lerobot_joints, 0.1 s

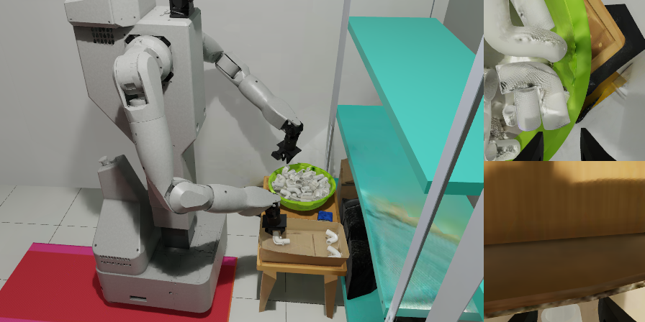R joints -13 -15 50 64 39 -24 44, 446 -2 28, 13 23 -96, 99 2 14, 39. L joints 27 51 -62 -81 -41 -6 72, 456 373 156, -13 17 -98, -79 58 20, 24. Torso joints -450. Base. Camera 496 -1391 1350, -12 82 -56, 99 14 0
{"right_j1.pos": -12.8, "right_j2.pos": -14.9, "right_j3.pos": 50.2, "right_j4.pos": 64.4, "right_j5.pos": 38.7, "right_j6.pos": -24.1, "right_j7.pos": 44.0, "right_grip.pos": 43, "left_j1.pos": 27.1, "left_j2.pos": 51.3, "left_j3.pos": -62.2, "left_j4.pos": -80.7, "left_j5.pos": -41.2, "left_j6.pos": -5.7, "left_j7.pos": 71.6, "left_grip.pos": 26, "t1.pos": -450.0, "forward.pos": 0.0, "left.pos": 0.0, "turn_left.pos": 0.0}

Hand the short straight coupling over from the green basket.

{"right_j1.pos": -12.8, "right_j2.pos": -14.9, "right_j3.pos": 50.2, "right_j4.pos": 64.4, "right_j5.pos": 38.7, "right_j6.pos": -24.1, "right_j7.pos": 44.0, "right_grip.pos": 44, "left_j1.pos": 27.3, "left_j2.pos": 50.0, "left_j3.pos": -62.3, "left_j4.pos": -78.6, "left_j5.pos": -41.7, "left_j6.pos": -6.3, "left_j7.pos": 70.8, "left_grip.pos": 26, "t1.pos": -450.0, "forward.pos": 0.0, "left.pos": 0.0, "turn_left.pos": 0.0}
